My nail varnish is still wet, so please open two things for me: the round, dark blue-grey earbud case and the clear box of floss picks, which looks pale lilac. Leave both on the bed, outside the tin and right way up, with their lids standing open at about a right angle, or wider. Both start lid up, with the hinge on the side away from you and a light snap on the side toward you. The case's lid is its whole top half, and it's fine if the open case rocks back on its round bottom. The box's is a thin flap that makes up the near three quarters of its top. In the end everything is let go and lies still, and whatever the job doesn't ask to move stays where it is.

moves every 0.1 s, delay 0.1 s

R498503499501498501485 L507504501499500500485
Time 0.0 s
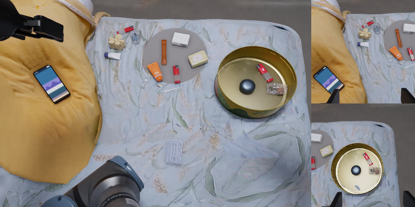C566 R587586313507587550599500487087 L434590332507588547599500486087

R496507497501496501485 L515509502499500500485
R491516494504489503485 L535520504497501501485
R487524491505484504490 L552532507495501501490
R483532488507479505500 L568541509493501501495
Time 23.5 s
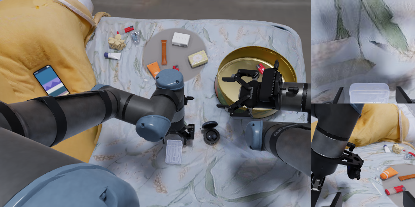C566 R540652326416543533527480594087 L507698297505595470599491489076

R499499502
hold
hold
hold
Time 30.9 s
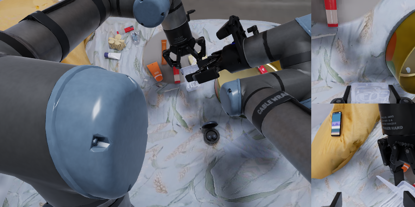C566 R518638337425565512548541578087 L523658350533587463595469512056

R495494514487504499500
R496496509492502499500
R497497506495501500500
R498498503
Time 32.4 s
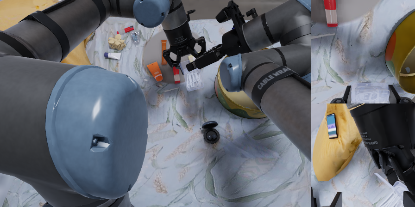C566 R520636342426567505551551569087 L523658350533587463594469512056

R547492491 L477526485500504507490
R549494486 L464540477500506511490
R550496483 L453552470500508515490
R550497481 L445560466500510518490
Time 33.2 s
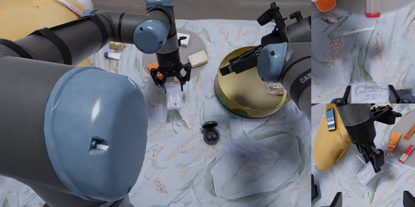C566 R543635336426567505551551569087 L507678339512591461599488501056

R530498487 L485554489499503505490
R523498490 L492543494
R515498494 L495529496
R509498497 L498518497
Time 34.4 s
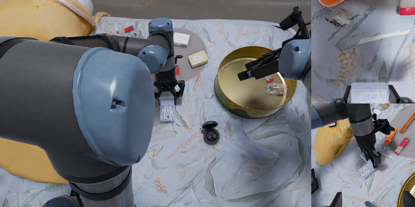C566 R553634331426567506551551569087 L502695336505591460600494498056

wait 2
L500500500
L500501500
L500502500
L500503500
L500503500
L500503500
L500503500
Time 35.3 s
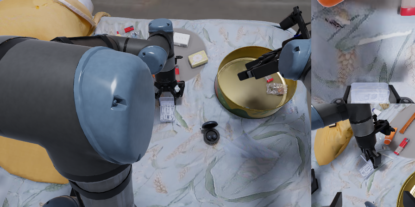C566 R553634331426567506551551569087 L501696336505591460600494498056

L500504500
L500504500
L500504500
L500504500
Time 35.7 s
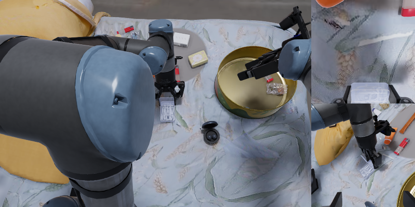C566 R553634331426567506551551569087 L501696336505591460600494498056

L500503500
L500503500
L500504499
L500500500
hold
L500499500
L500498499
L500497500
L500496500
L500495500
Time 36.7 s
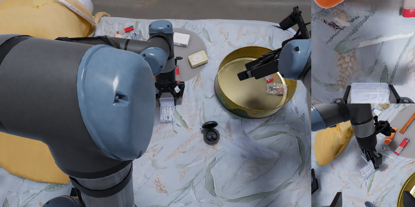C566 R553634332426567506551551569087 L501697336505591460600494498056

L501495501
L501496502
L501497502
L501497503
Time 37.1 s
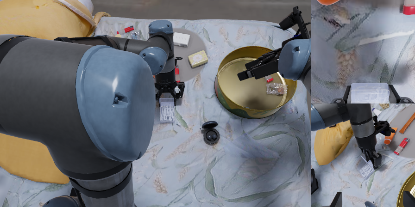C566 R553634331426567506551551569087 L501697335505591459600494498056

L501497503501500500520
L501497503501500500520
L501498502501500500520
L500499501500500500520
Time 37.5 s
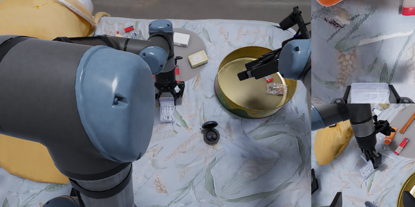C566 R553634331426567506551551569087 L501696336505591460600494498057

L500494503500500500518
L499489505
L498473510
L498459515
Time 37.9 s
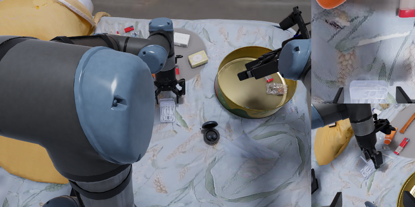C566 R553634331426567506551551569087 L502695336505591460600494498076

L497446516
L497437516
L497439514
L497443511
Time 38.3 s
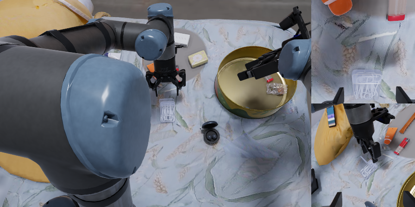C566 R553634331426567506551551569087 L501683340505591460600494498076

L498455508
L498466506
L498478504
L498488502
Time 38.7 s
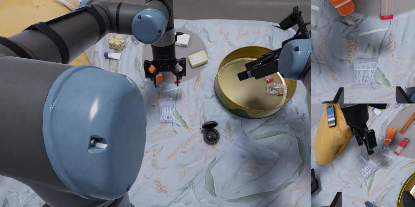C566 R553634331426567506551551569087 L501671342505591460600494498076

L498494501
L499498500
hold
hold
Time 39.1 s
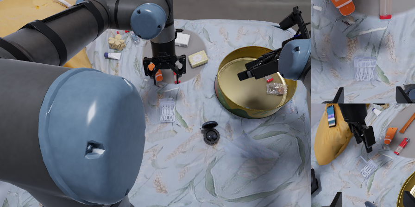C566 R553634331426567506551551569087 L501669343505591460600494498076

hold
hold
hold
hold
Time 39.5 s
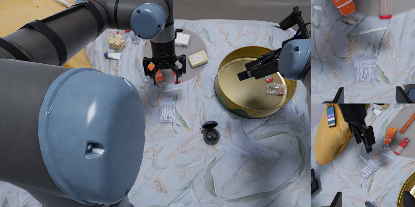C566 R553634331426567506551551569087 L501669343505591460600494498076

hold
hold
hold
hold
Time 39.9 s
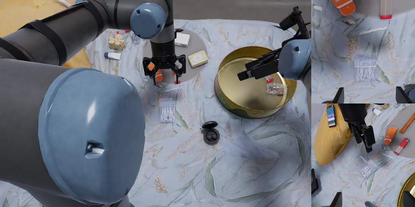C566 R553634331426567506551551569087 L501669343505591460600494498076

hold
hold
hold
hold
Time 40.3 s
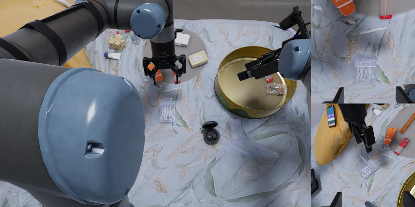C566 R553634331426567506551551569087 L501669343505591460600494498076

done
